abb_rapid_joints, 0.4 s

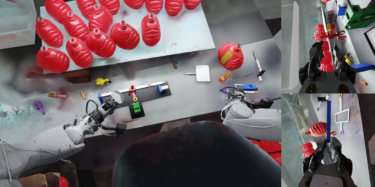R joints 8 -15 -47 -120 106 -30 -69, 370 -448 124, 57 -52 -63, -54 34 -77, 12. L joints 3 -61 52 -82 103 49 -8, 459 46 140, 51 -84 -18, -4 19 -98, 31. Camera 163 35 1042, 31 -8 -95, -26 -97 0
T_ROB_R: MoveAbsJ [7.8,-15.1,-47.0,-119.6,106.0,-29.9,-69.2], vmax, fine, tool0;
T_ROB_R: g_MoveTo 11.7;
T_ROB_L: MoveAbsJ [3.3,-60.6,52.0,-82.3,103.4,49.4,-7.7], vmax, fine, tool0;
T_ROB_L: g_MoveTo 30.7;

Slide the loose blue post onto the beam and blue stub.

T_ROB_R: MoveAbsJ [4.9,-19.8,-40.7,-121.8,115.1,-45.2,-68.4], vmax, fine, tool0;
T_ROB_R: g_MoveTo 0.0;
T_ROB_L: MoveAbsJ [15.1,-58.7,38.9,-70.5,94.4,49.6,12.6], vmax, fine, tool0;
T_ROB_L: g_MoveTo 32.0;
